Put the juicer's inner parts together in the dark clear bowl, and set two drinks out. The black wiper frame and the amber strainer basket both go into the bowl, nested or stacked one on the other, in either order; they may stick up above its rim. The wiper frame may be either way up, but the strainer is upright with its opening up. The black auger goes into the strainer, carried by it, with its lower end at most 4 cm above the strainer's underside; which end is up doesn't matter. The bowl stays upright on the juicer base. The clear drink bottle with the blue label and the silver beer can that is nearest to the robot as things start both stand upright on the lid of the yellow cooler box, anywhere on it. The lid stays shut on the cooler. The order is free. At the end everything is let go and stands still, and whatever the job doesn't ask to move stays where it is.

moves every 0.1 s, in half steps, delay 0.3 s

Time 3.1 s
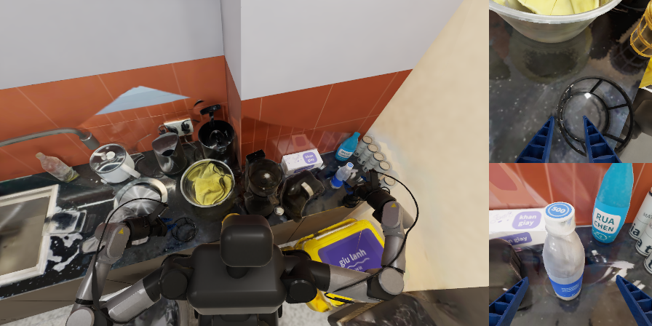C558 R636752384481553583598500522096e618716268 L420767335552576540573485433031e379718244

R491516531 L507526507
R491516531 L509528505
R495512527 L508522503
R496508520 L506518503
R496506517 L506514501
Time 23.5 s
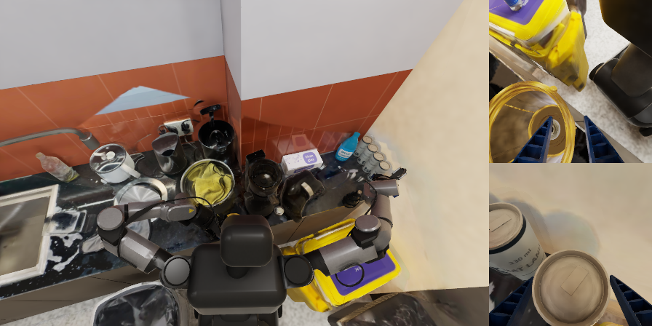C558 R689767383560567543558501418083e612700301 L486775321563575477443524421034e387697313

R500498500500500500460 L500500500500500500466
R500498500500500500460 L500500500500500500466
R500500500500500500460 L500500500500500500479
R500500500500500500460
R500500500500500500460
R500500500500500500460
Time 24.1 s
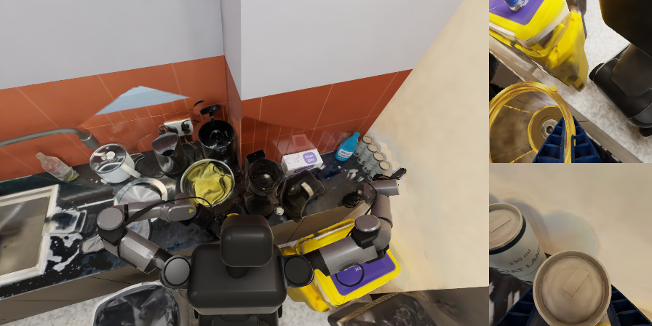C558 R689767383560567543558501418057e611700301 L486775321563575477443524421005e387697313

R500484500 L500486500
R500470500 L500470500
R500458504 L500460504
R501456506 L500460504
R502470504 L501476506
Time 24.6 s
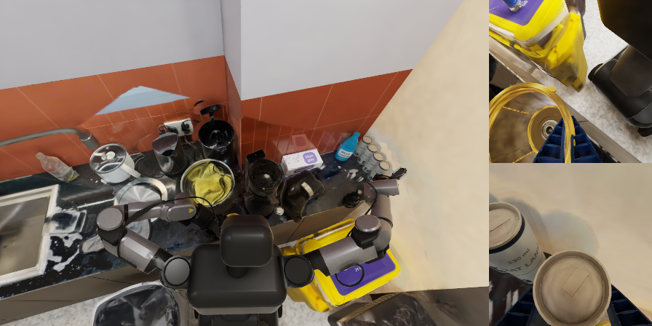C558 R689766383561567542558499418057e612700301 L486774320562575476443523421005e387697312

R500486504 L501490506
R500496502 L500498504
R500496502 L500498504
R500496502 L500498504
hold
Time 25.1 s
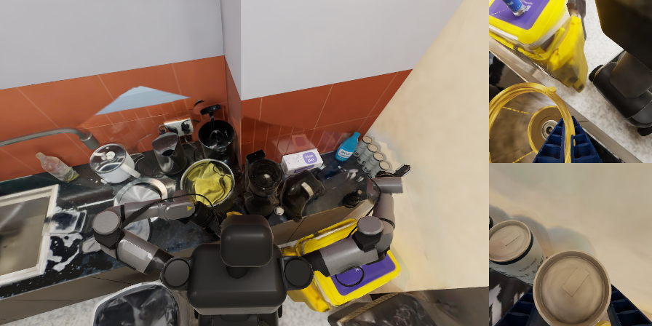C558 R689760383560567543558500418057e612699300 L486768320562575477443523421005e386694310

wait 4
R499500488500498500490 L499470510500494500496
R498500476500494500490 L500442520500488500496
R497500468500494500490 L501432526502484500496
R497500466500492500490 L499434528500484500496
R492500465500492502490 L499434532500484500496
R494500458500492502490 L502432536500484500496
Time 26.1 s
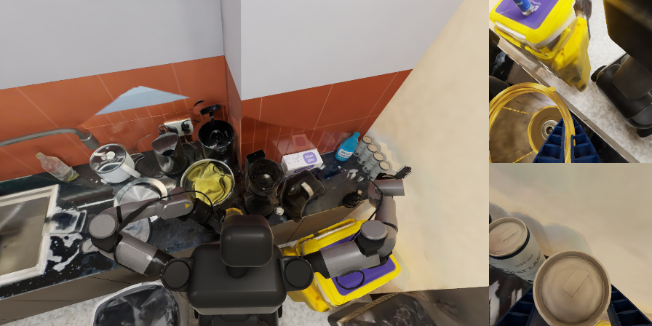C558 R689760380560567544560500420057e613698295 L486761323564574480448523418005e386692308

R495500474502494500490 L500456522502490500496
R495504474502494500490 L502456522502490498496
R491506469500492500490 L500444524498488500496
R494506456500492500490 L503430532500484500496
R497504472500494502490 L504454520502490500496
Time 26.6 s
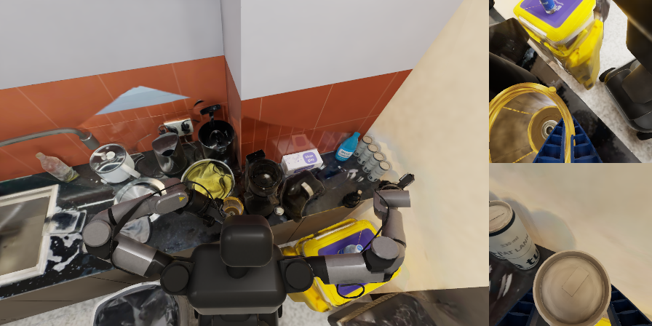C558 R688760372557567548565500424057e616699283 L486746330566574488458522412005e385688304

R496508476500494502490 L504454516502490500497
R493512473502492500490 L504442518498486500496
R494518458500490500490 L506428523500486500496
R495512472500494500490 L505454514500492500496
R496516476500494502490 L507452509500490500497
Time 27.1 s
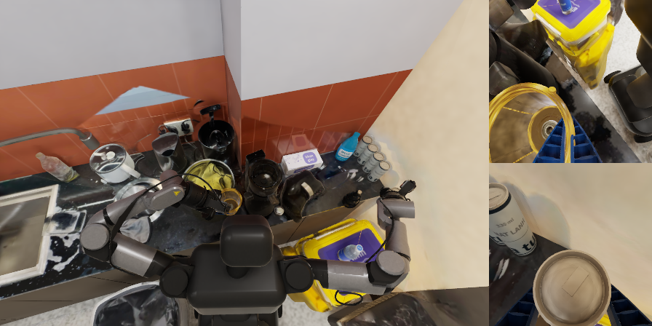C558 R687761364553567552570500428057e617701273 L486732335566575495469521407005e387685303

R492522477500490500490 L509440507498486500497
R494530464500492500490 L513424511502486498497
R494522477 L509452507502492500497e516476494
R494522478500496502490 L513454505500490500497e520472494
R492526477500492500490 L517444506498486502497
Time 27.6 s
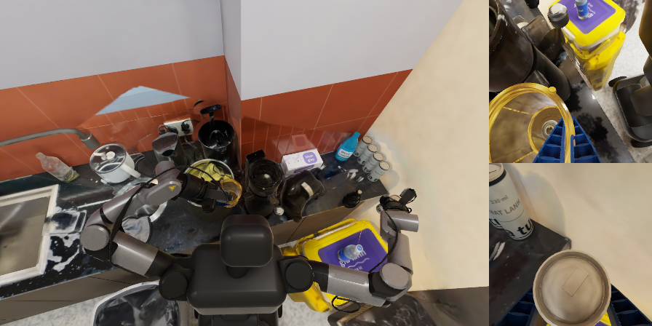C558 R685766356549567556575500434057e617704264 L487717339567574502480520404005e390681303

R493534467498492500490 L523428506500484500497
R494524478500494502490 L517454504502490500497
R492522481500494502490 L523458506502490500497
R492526477500492500490 L533450509498486500497
R491532467500492502490 L541438508500486500497
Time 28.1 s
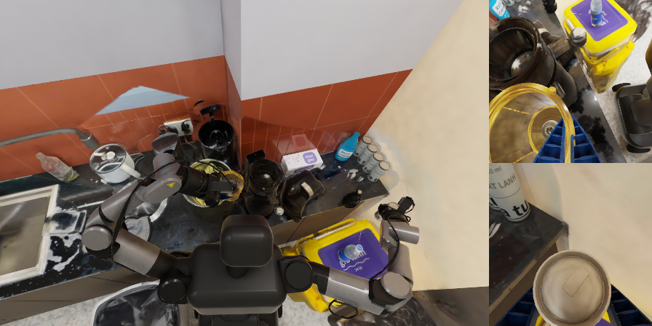C558 R684772350546567558579500438057e616706258 L491703340566574509491520402005e396674303

R494522478 L527460505500492502497
R494518480500494502490 L535470511500490502497
R490520477500490500490 L548468521500486500497
R492528463502492500490 L560462522500484500497
R494518477 L538474516500490500497e546472494
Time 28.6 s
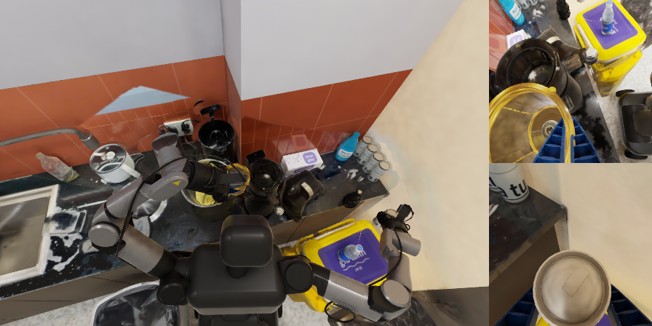C558 R682777344542567561583500444057e614710252 L498691342565575515501519402005e404668305

R492518481500496502490 L540486518500490502497e546474494
R490520477500492502490 L553486531500484500497
R491528465500492502490 L567486532500484500497
R496518478 L542490522500490500497
R494518482502496502490 L543500524500490500497
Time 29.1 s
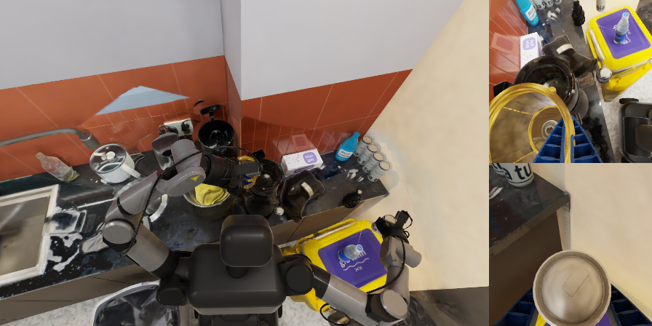C558 R680782338538567564587499450057e612715246 L510685347562575522513518402005e417661306

R494524478502492502490 L553506533498484500497
R495534468500492502490 L566514536498484502497
R496520482 L543508524500490502497
R494530484502494502490 L532526519500488500497
R492546479502488502490 L534544523500484500497
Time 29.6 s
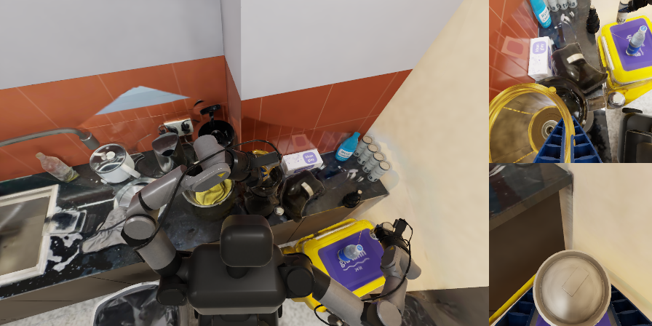C558 R679789331533567566590499456057e609724241 L524684354559575528524517404004e431658308

R494540480500494504490 L526542516498490502497
R497532494502494502490 L509548507
R498536498502490500490 L500562504
R497544492500492502490 L496574504500498502497
R498534498 L496560504
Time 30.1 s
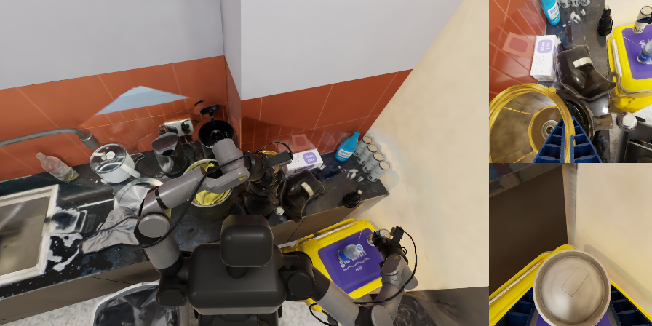C558 R678797326528567569593500463057e607733240 L532691358557575534533517407005e438658309

R496524504 L496548502
R496520502502498502490 L496540502
R500516502 L498532502
R500512502 L498526502
R498510502 L498522502
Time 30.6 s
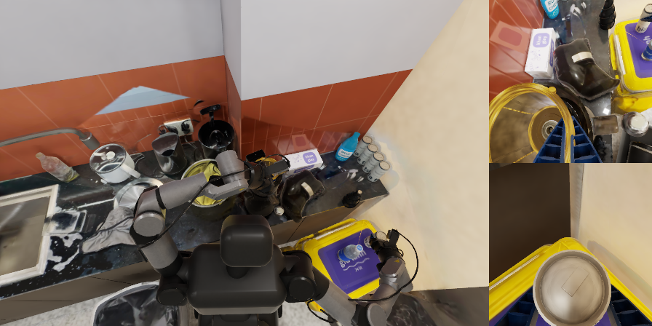C558 R677805325524567570595500467057e606740243 L532704358556575534534517407005e434659309

R496508500500498500490 L498518504
R498508500 L498516504
R498506502 L498514502
R498506502 L498514502
R498506502 L498512504
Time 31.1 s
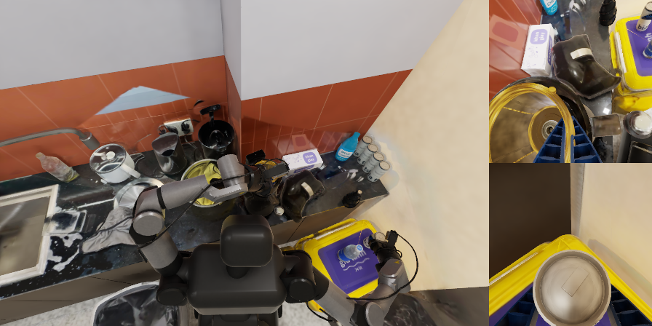C558 R678808325524567570595500468057e606743244 L532709358556575534534517407004e433659310

R498506500 L498512504
L498508502
L498504502
L498502502
L498502502
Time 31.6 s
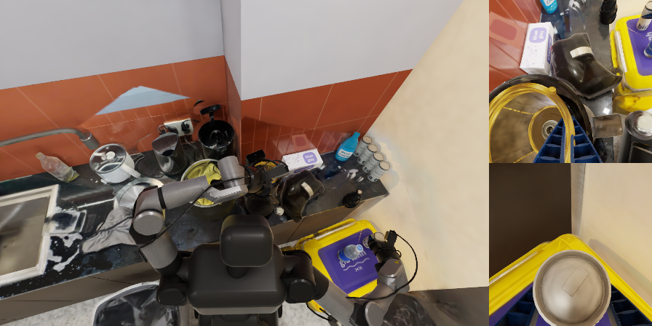C558 R678809325524567571595500468057e606744245 L532712358556575534534517407004e433659310

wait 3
R500500500500498502530 L498500504500500500514
R500500500500498502530 L497498506500500500511
R500500500500500500526 L499494506500500500508
R502496502500500500508 L500496500
R500454500 L498468498
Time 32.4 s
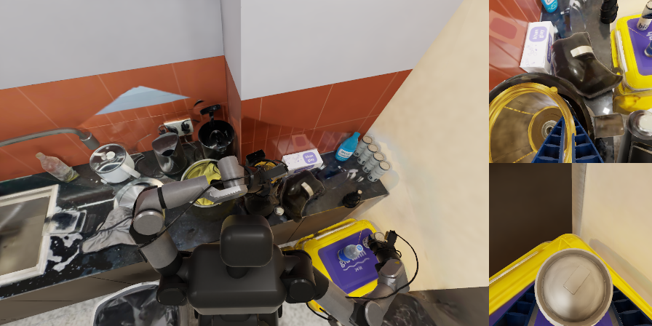C558 R677810325523567571595500469069e606743245 L532712359556575534534517407010e433659310

R500408500500496500500 L496440496
R495400509500492496500 L490442497
R489418511500490498500 L481466496
R483430516500488500500 L476478496
R478432524502490498500 L463482494
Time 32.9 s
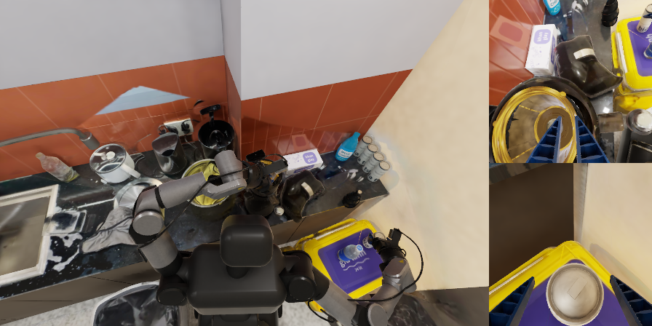C558 R677799326522567571595501470083e607738242 L530705360556575534534517408014e432659310

R469438533502490498500 L451490493
R465444536502488500500 L445496491
R464448538502488500500 L443500492
R460448540502490498500 L439502492
R458450542500490498500 L437502492
